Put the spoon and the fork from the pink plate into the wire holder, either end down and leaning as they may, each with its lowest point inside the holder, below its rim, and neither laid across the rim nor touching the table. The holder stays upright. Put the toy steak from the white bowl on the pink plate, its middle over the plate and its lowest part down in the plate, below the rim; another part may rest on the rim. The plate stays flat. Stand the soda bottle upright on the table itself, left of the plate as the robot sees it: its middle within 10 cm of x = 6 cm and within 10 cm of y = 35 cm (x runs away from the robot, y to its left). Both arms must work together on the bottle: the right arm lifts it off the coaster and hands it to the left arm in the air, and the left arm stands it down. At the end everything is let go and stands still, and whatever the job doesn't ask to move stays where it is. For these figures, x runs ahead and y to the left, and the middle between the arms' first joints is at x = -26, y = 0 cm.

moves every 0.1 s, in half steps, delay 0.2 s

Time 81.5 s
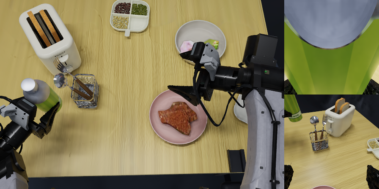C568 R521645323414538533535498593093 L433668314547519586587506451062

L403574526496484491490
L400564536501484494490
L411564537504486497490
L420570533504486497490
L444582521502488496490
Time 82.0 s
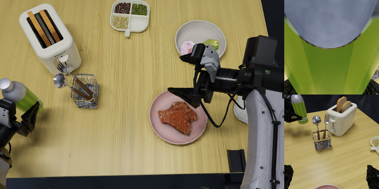C568 R521645321414538532535501594093 L412685321537521591593499463062

L461592509500490496490
L479586501498492495490
L490580493498494495490
L497566489497496492490
L503560486494496490490
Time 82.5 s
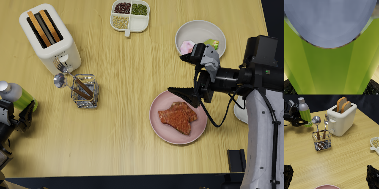C568 R521645322414538532535501594093 L405700325533520593594503466062

L507550483493496487490
L507544481491496486490
L508538480489496486490
L510536480489496483490
L511536479487496482490
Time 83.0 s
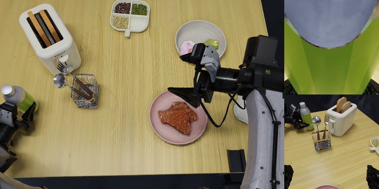C568 R521645322414538532535501594093 L404704326532518593594507467062

L511536479488496480490
L512538477486496479490
L514538478484496478490
L514534478486498479490
L515526485489498483490
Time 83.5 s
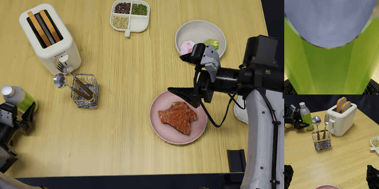C568 R521645322414538532535501594093 L403705325531518593594507468062

L512522490491500486490
L510514494492500489490
L505506496496500495490
L504504497
L504504497
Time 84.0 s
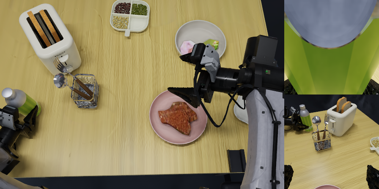C568 R521645322414538532535501594093 L404708324531519593595501468062

L504504497
L504504497
L504504497
L504504497
L504502497
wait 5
